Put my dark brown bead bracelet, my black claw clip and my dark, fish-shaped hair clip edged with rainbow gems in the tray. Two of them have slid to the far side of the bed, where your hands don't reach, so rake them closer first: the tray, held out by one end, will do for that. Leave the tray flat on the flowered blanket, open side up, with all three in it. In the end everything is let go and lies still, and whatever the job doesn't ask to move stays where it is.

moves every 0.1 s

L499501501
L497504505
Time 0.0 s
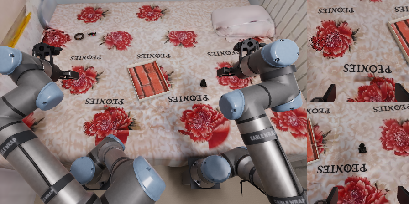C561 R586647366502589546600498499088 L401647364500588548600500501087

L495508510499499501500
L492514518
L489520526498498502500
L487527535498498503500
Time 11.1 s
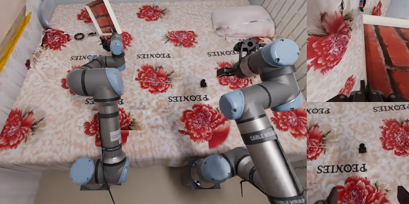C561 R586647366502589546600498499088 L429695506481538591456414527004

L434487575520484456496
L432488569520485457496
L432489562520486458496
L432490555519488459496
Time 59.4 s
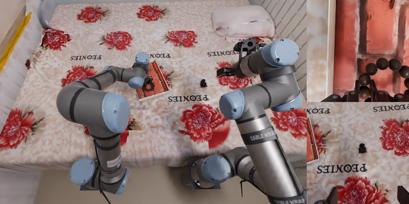C561 R586647366502589546600498499088 L482738411497600509593500537018

L499513500
L499510500
L499510500
L499509500
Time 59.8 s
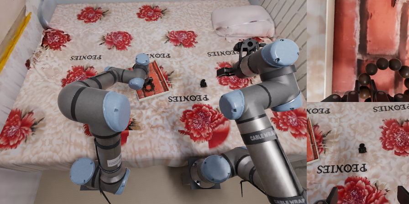C561 R586647366502589546600498499088 L482740411497600509593500537018

L499509500
L499509499
L499509499
L499508499
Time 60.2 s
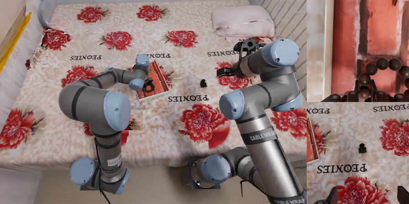C561 R586647366502589546600498499088 L482741411497600509593500537018

L499508500
L500507500
L500507500
L500507500
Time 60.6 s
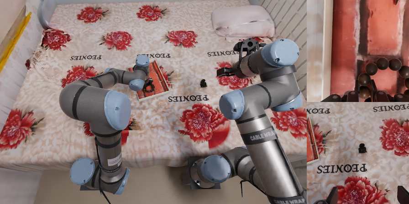C561 R586647366502589546600498499088 L482742411497600509593500537018

L499507499
L499507499
L499507499
L499507500
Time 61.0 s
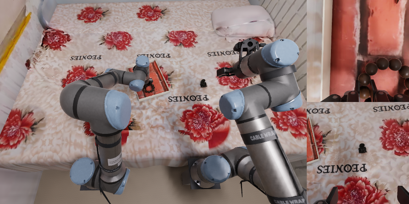C561 R586647366502589546600498499088 L482743411497600509593500537018

L500507500
L500507500
L499506500
L499505499
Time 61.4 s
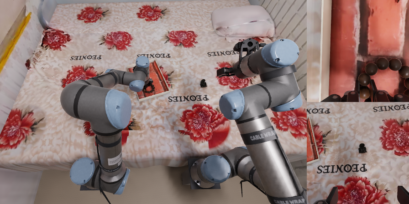C561 R586647366502589546600498499088 L482744412497600509593500537018

L499504499
L499503499
L499503500
L500502500
L500502500
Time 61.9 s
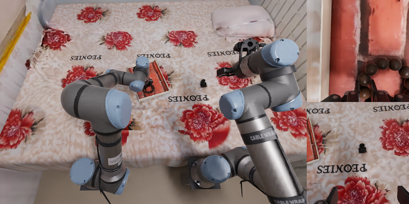C561 R586647366502589546600498499088 L481745411497600508593500537018

hold
hold
hold
hold
hold
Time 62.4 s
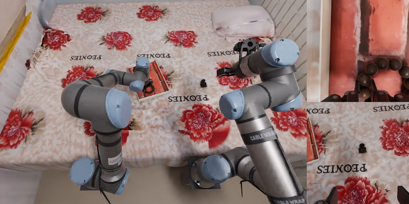C561 R586647366502589546600498499088 L481745411497600508593500537018

L500499500501500500522
L500499500501500500522
L500499500501500500522
L500500499500500500522
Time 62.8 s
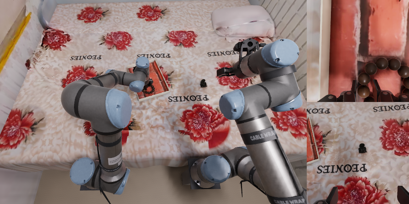C561 R586647366502589546600498499088 L481745411497600508593500537034

L500499499500500500513
hold
hold
hold
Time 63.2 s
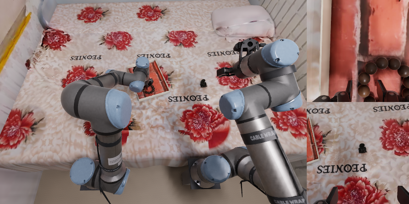C561 R586647366502589546600498499088 L481745411497600508593500537040

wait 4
L500485501
L500470501
L490452498500500500505
L480438496500500500505
L463434491500500500512
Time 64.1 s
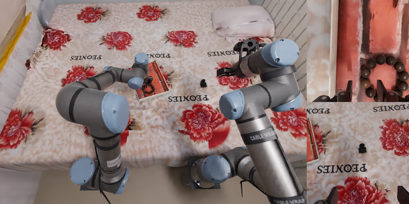C561 R586647366502589546600498499088 L481738411497600508593500537040

L450433488500500500512
L441435485500500500514
L435438482500500500514
L449453485500500500515
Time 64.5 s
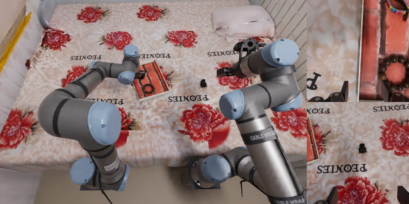C561 R586647366502589546600498499088 L467720408496600508593500537055

L448454485500500500514
L446453484500500500508
L441449483500500500515
L436445482500500500508
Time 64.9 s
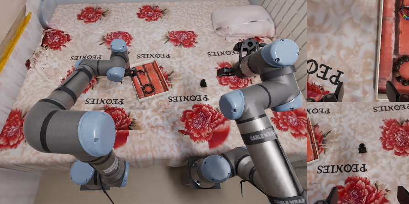C561 R586647366502589546600498499088 L454708404496600508593500537066

L433442481500500500514
L432441480500500500514
L448454485500500500514
L449455486501500500513
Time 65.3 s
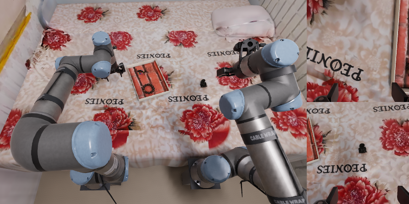C561 R586647366502589546600498499088 L439695399496600508593500537080

L450456486501500500507
L461465490501500500507
L472475493
L483485496
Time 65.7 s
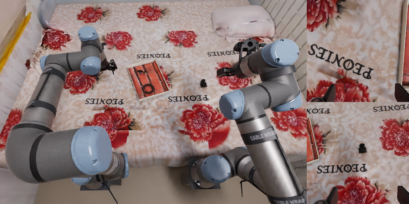C561 R586647366502589546600498499088 L429687397497600509593500537087

L491492498
L496496500
L498498500
hold
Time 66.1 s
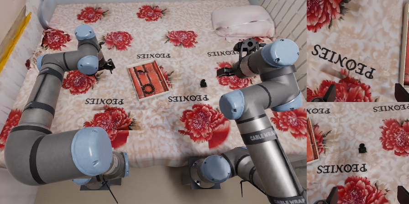C561 R586647366502589546600498499088 L427685396497600509593500537087

hold
hold
L501501501
L501501501
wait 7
R499502504
R497509515498499500500
R495521531496499499500
R493537550493498498500
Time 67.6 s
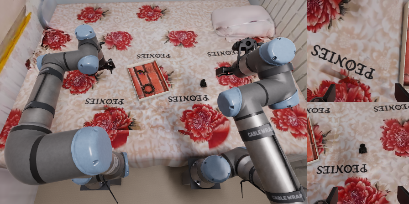C561 R586649369502589545600498500088 L427685397497600509593500537087

R492554567490497498500
R493573582488497498500
R496593590486496499500
R499578571489497499500
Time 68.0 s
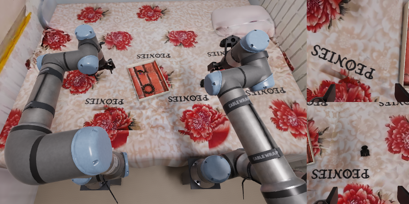C561 R584665387503593537600496502088 L427685397497600509593500537087

R503592572488497500500
R508604569488497500500
R508585554490497500500
R511600553489497501500
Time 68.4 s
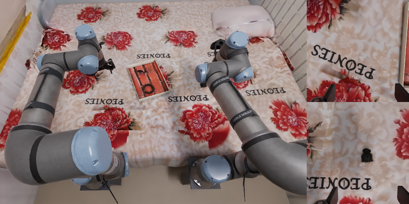C561 R585687404502596527600496505088 L427685397497600509593500537087

R515608548489497501500
R518618544489497502500
R515594533491498502500
R515590526492498502500
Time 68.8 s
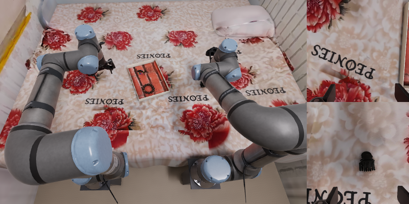C561 R588712414500598519600498508088 L427685397497600509593500537087

R514578519493498502500
R511563513495498501500
R508545509496499501500
R505527505
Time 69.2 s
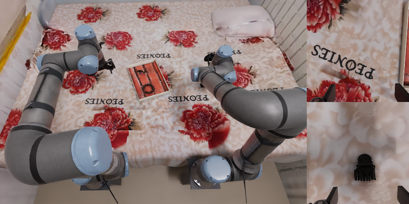C561 R591727418499599514600500509088 L427685397497600509593500537087

R503515503
R501507501
R501503501
hold
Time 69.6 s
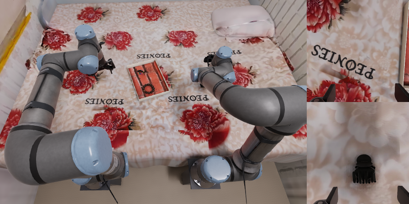C561 R591730418499599513600500509088 L427685397497600509593500537087

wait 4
R499504503
R498509505500502500500
R498514508
R497517510500504500500
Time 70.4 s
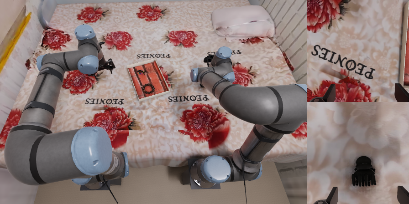C561 R591732419499599513600500508088 L427685397497600509593500537087

R497519511500504500500
R497520511500504500500
R498521509500503500500
R498521506
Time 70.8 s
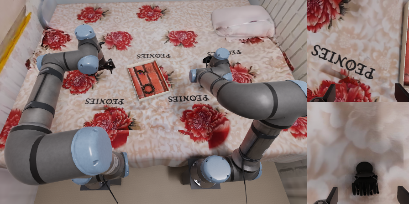C561 R591737422499599513600500505088 L427685397497600509593500537087

R498522504
R499522502
R499520500
R499517500
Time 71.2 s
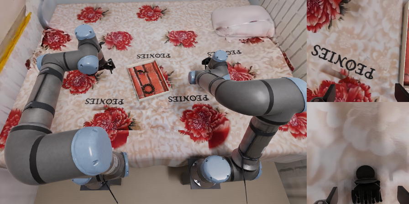C561 R591741423499599513600500504088 L427685397497600509593500537087

R499512499
R499509499
R499505499500500499460
R499503499500500499460
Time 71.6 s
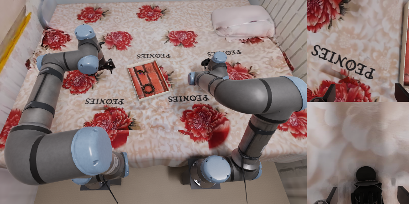C561 R591744423499599513600500504088 L427685397497600509593500537087

R500502499500500499460
hold
R500501499500500500460
R500501499500500500460
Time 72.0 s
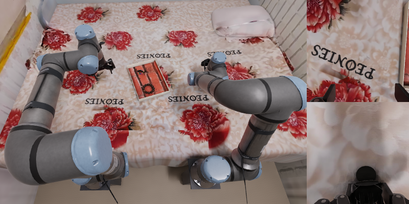C561 R591744423500599514600500504048 L427685397497600509593500537087

R500500500500500500460
R500500500500500500460
R500500500500500500460
R500500500500500500460
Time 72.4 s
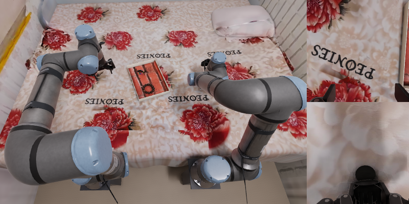C561 R591744423500599514600500504042 L427685397497600509593500537087

R500500500500500500460
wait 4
R500489500
R500479500
R494463501500498500490
R488450504501496500490
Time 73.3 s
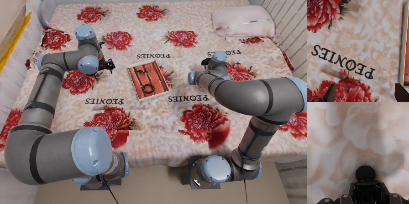C561 R590740422500599513600500505042 L427685397497600509593500537087

R479446505500492500490
R471445507500489501490
R475458506500490501490
R481471504500493501490
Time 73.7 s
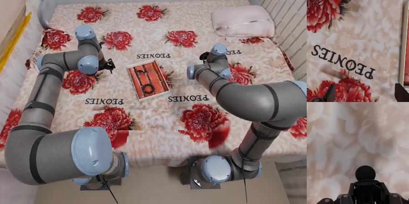C561 R585729424499599513599500512042 L427685397497600509593500537087

R489482503501496500490
R494490502
R497494501
R499496501
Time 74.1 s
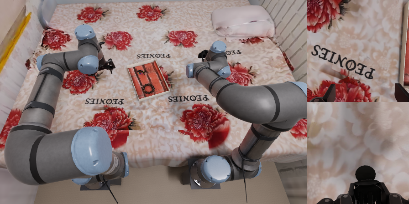C561 R583726424498599513599500514042 L427685397497600509593500537087

R500497501
hold
hold
hold
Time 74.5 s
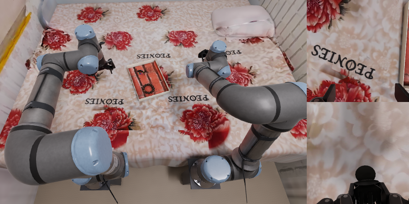C561 R583725424498599514599500515042 L427685397497600509593500537087

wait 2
R484502509500497500490
R439505529500490500490
R375511551499480500490
R383511546499481500490
R405510535499485500490
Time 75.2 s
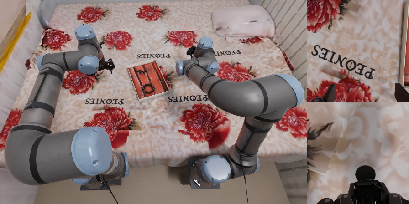C561 R563726434497599514597500526041 L427685397497600509593500537087

R366515535499480500490
R394513524499485500490
R344520524499478500490
R375517516500483500490
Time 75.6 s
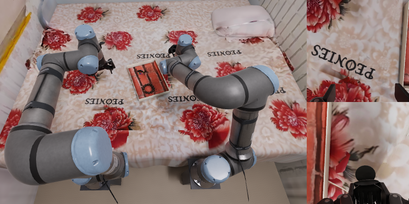C561 R534729441495599513592500540041 L427685397497600509593500537087

R352521509500480500490
R389516503500485500490
R399516498499486500490
R432512497499491500490
